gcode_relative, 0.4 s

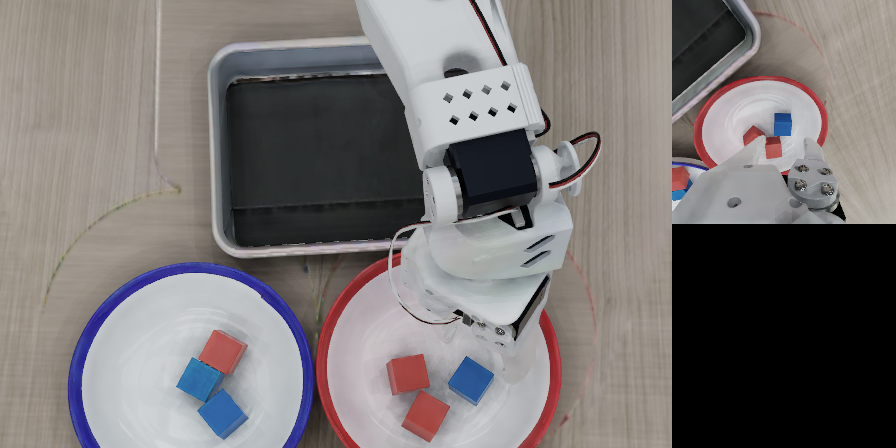R 302 76 68, 29 5 -96, 51 84 20, 31. Camera 375 -2 628, -24 0 -97, -1 100 0

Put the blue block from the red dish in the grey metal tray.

G91 G1 X0.6 Y0.5 Z0.9 A-0.1 B0.2 C0.4 S30.6
